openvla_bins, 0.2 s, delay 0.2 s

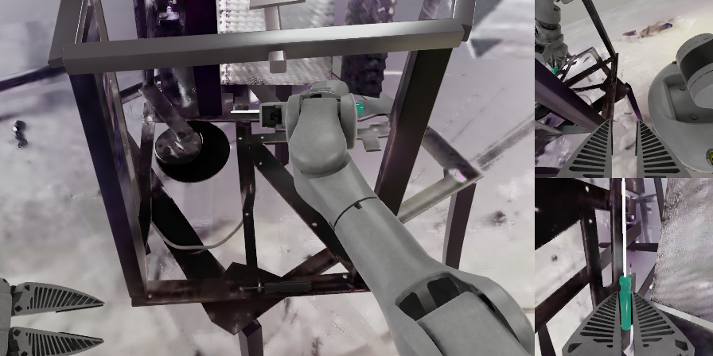R 108 -119 1113, 13 -15 98, -2 -99 -15, 18. L -229 188 823, 69 17 70, 6 95 -30, 39. Camera 1448, 0 -56 -83

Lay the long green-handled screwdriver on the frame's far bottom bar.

128 130 130 128 128 128 11 128 128 128 128 128 128 85
